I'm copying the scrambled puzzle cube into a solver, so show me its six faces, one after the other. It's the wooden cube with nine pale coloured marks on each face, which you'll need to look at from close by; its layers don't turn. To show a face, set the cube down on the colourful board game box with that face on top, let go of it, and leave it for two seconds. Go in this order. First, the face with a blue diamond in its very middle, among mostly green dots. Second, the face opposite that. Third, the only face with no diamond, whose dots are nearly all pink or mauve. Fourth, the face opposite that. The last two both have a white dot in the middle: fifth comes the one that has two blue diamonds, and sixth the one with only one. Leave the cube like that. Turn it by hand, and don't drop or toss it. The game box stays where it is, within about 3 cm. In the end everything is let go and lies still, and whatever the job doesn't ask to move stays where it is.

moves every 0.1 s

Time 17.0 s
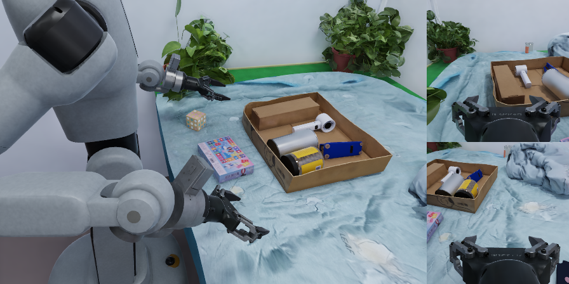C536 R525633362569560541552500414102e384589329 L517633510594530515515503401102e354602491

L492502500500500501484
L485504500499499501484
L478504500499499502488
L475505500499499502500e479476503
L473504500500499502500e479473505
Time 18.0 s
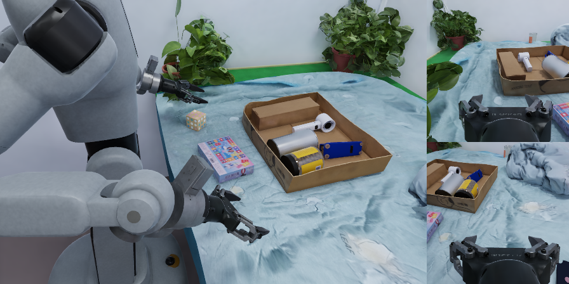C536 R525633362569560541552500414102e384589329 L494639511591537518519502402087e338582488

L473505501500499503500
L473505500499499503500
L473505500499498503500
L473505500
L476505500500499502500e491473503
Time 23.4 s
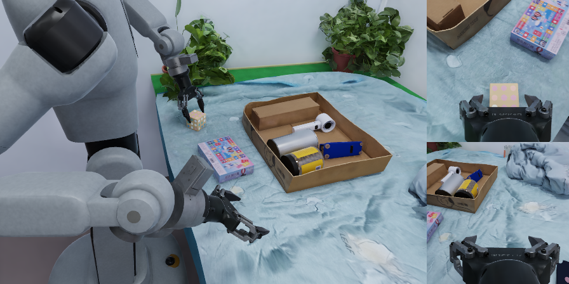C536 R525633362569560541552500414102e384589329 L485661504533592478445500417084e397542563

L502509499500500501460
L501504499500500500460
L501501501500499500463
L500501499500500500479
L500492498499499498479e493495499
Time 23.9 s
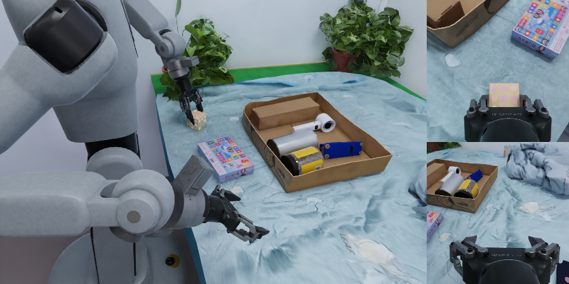C536 R525633362569560541552500414102e384589329 L486663504533592478445500416056e398542563

L500483498497498496479e480496496
L502474494496498494490
L503470492495498493490
L504468487495498492490e461508487
L505470486496498492490e462512486
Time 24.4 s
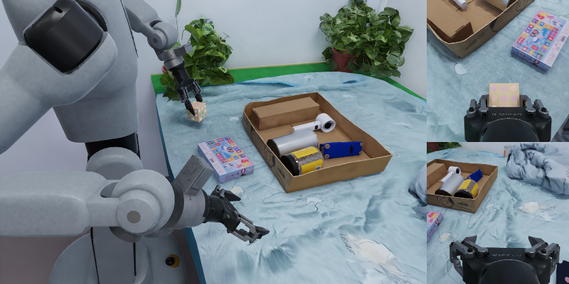C536 R525633362569560541552500414102e384589329 L487651503543587475449500414056e384541559

L505473478494498492490e470511488
L505477478494498492490
L504478481495498492490
L504476483496497492490
L503484488498498495490
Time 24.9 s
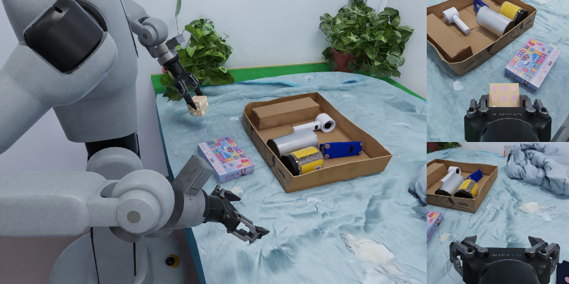C536 R525633362569560541552500414102e384589329 L489640495555578470453500412056e372544554

L501494494
L501498498
L500499498
hold
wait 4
Le492512495
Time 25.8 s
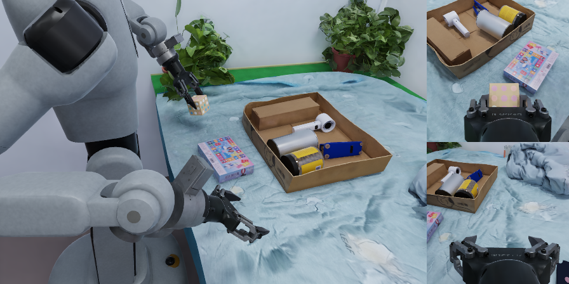C536 R525633362569560541552500414102e384589329 L489639494556577470453500412056e371545553

Le486524489
Le484530486
Le484532484
L499501498e484535482
L500501497e485539479
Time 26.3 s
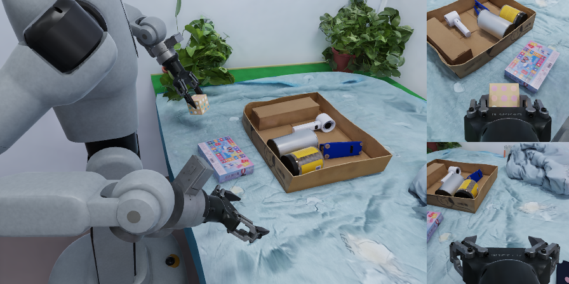C536 R525633362569560541552500414102e384589329 L489639495556577471453501412056e365556548

L501500497e487537480
L501500497
L501501497
L500501498
hold
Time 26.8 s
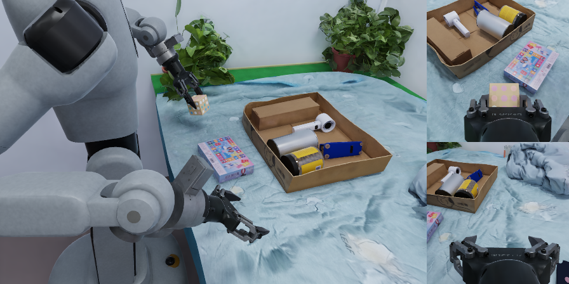C536 R525633362569560541552500414102e384589329 L489639494556577470453500412056e362562544

hold
hold
hold
hold
hold
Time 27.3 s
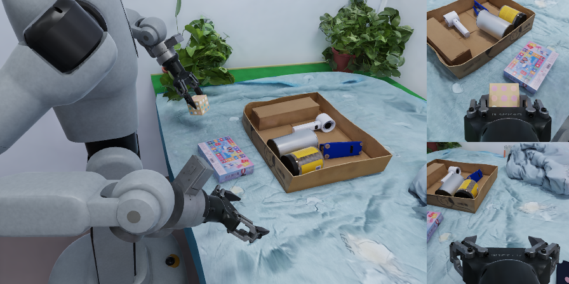C536 R525633362569560541552500414102e384588329 L489639494556577470453500412056e362564544

hold
L505500492498501498490
L509500484497501497490
Re500490489 L512502478497501496490e520490518
Re500487486 L514502473496501495490e527485524
R498502500 L513504472496501495490
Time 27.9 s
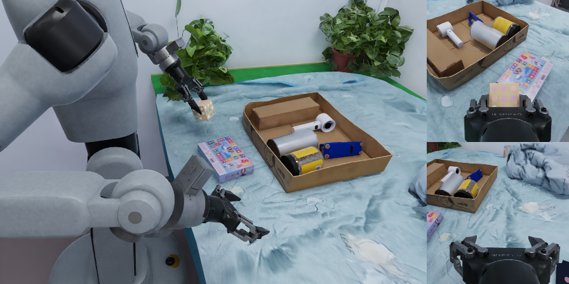C536 R525633362569560541552500414102e384586326 L495639484561571465451498413056e370562550

L513505473495501495490
L513505473500507492490e533496518
Re501487486 L514506474506512489490e533502516
Re502485484 L513507474508513488490
R499502500 L514507472507512488490
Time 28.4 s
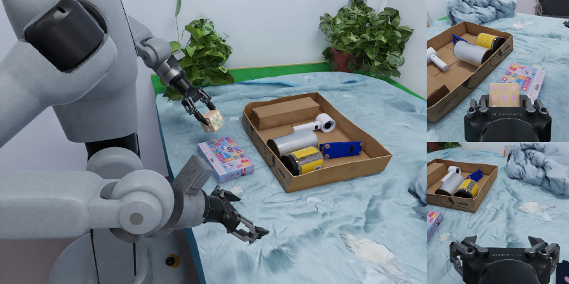C536 R525633362569560541552500414102e385583323 L502641470566562458438513422056e382567554

R500500501 L514506472506512488490
R501499501 L514506473507512487490
Re503486486 L513507474508512487490
Re503484484 L513507473507511487490
R496502506496494497483 L512505478508511487490
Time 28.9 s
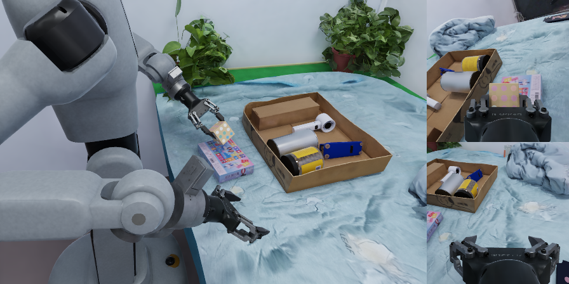C536 R525633363569560541553498415100e385579320 L509644456570552451430540441056e387582549

R496500512493490493483 L509506482510511488490
R494501518493488492487 L505503491521516483490
R493501522493487492500 L501501497530522478490
R492501523494487492500e506485485 L499500499533524477490
R493500524494487491500 L499501499534524477490
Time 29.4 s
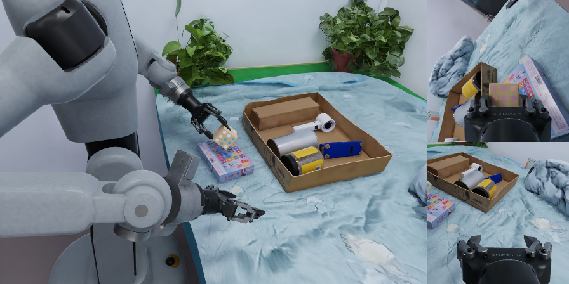C536 R523633372568556549568478431086e386574315 L511645453571549450441580495056e394582551

R493501523494487491500 L498500498534524476490
R493501524495487491500 L498499498534524476490
R493501523495488491500 L498500498533524477490
R493501522495488490500 L499499498533524477490
R494500523495488490500 L499501500534524476490
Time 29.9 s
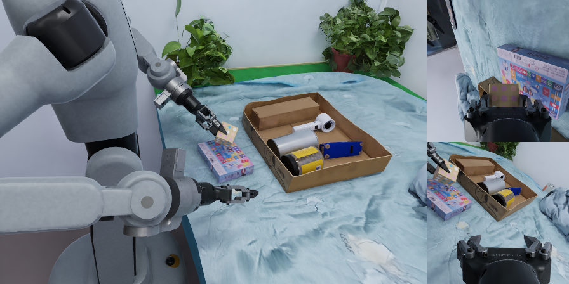C536 R519634383564551557576457452086e389572311 L511644452571549450494576565056e399578555

R494500523495488490500 L499502500534524476490
R494499524496488489500 L499503501534524477490
R494499523496488490500 L499502501534523477490
R494499523496488490500 L499501502534523476490
R495498524497488489500 L499502501534524477490
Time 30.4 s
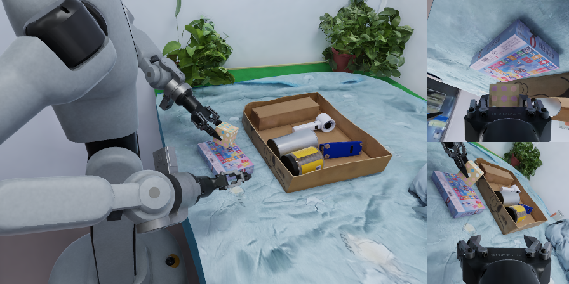C536 R516635394560546566574438476086e394573308 L510644452571549449552513585056e402576556

R494498524497489489500 L500508500519513486490
R494498524497489488500 L501513498502503494490
R493498525498488488500 L499520497496500496490
R493499524497488489500 L500524498497500495490
R494498524497489488500 L499523499497500496490e495517490
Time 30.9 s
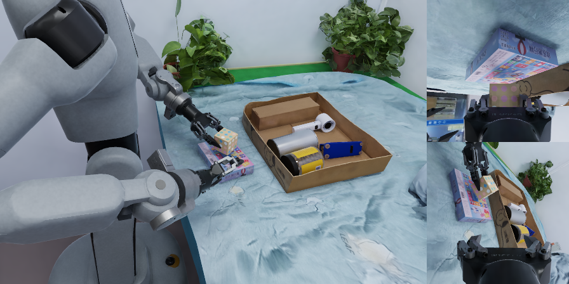C536 R514636405555540573561421497086e399577306 L511651450574541447558500581056e403580555

R494497525498489488500 L499519500497500497490e495514492
R493498525499489488500 L501513502
R493497525499489488500 L501508502
R492498525498489488500 L499503500500500499531
R492497525498489487500 L499501500500500499531
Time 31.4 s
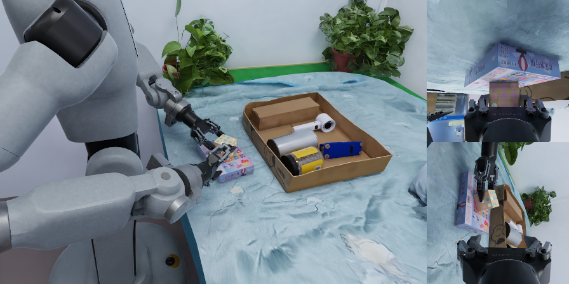C536 R512636416549534580540409514086e405583306 L511655450575538446558500581069e401583553

R492497525499489488500 L497501501500500500526
R491498524500489488500 L497500503500500501509
R491498524500489487500 L492496506501500502500
R491499524499489487500 L487490507502500504500
R492498522499490487500 L487488507503500504500
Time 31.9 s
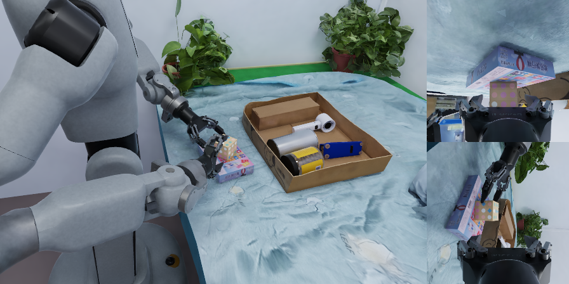C536 R510636428542528587511404525086e411590307 L508654453574542447558500582086e400578555

R492498519499490487500 L490487505502500503500
R492499515498491487500 L492490504
R492498513498492487500 L494493503501500502500
R492498510498493487500 L495495503
R492498508497493487500 L496494502501500501500
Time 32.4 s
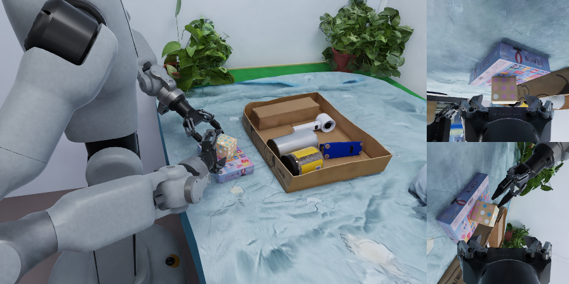C536 R509636434537524590481407533086e417593307 L504650455573546449558500582086e399572557

R493499507497493487500 L496496503
R493498507497493487500 L496496502501500502500
R492500506496493487500 L496496503
R491499506497493486500 L497494502
R491499506497493486500 L497496503501500501500
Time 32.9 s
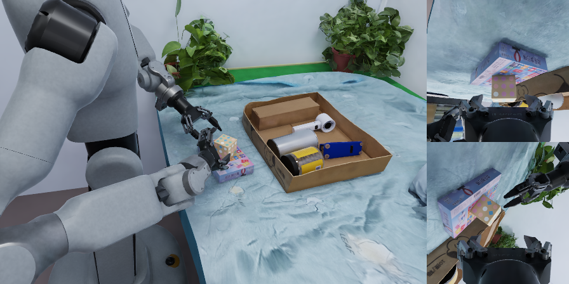C536 R509636437535522591453420538086e421594306 L502648457572548449558500582086e398569559

R491501506496493487500 L497496502
R492500505496493487500 L498496501
R491500504497493487500 L498497502500500501500
R491501502499495494500 L499499502
R491502501
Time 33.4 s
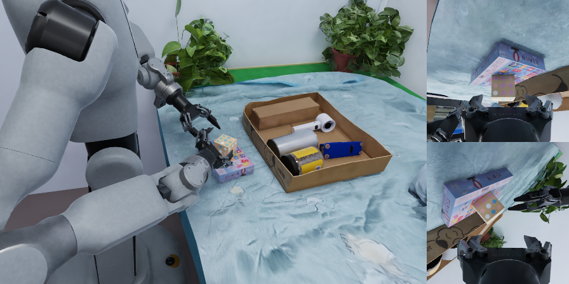C536 R508636439534521592434435539086e425594305 L501647458571549450558500582086e398566559

R492501500
R492501500
R492501500
R492501500
R494502500
R496501500
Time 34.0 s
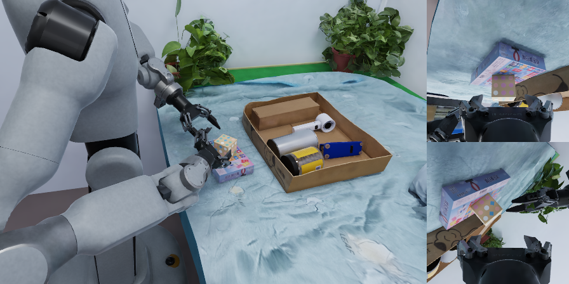C536 R507636439532521592435434537086e425594305 L501647457571549450558500582086e398567559

R498501500
hold
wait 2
L508504494501499500500
L516509489501498500500
L523513486
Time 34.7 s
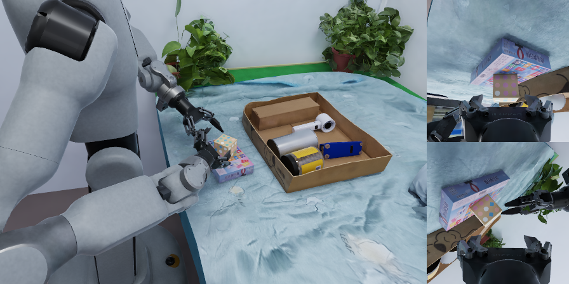C536 R506636439532521593435434537086e425593304 L505649454571550450557500582086e400573557

L525518487
L520515491500499500494
L513512495500499500494
L507508499501500500460
L503504500501500500460
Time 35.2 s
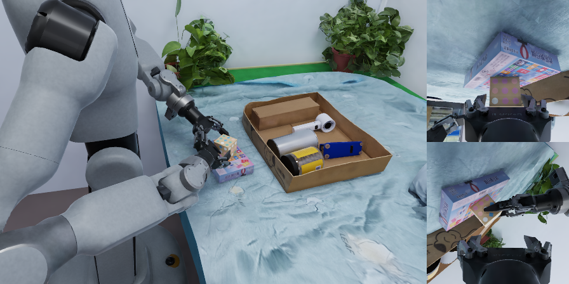C536 R506636439532521593435434537086e425593304 L512654450572550451556500583064e403583553

L501503501501500500463
L500502500500500500479
L500492500492498499479
L499481501484496497479
L498478503482496496490
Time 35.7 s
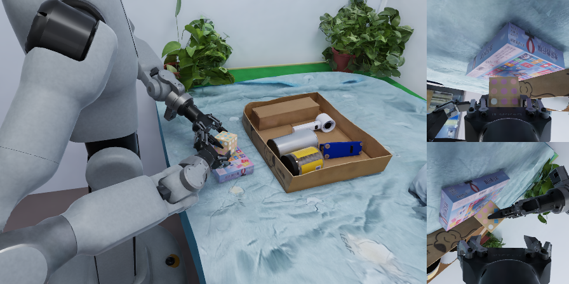C536 R506636439532521593435434537086e425593304 L513648449575539446554511583056e402582553

L498479503482497496490
L498479503482497497490
L498480504482498497490
L499489503473494511490
L500500504464490525490
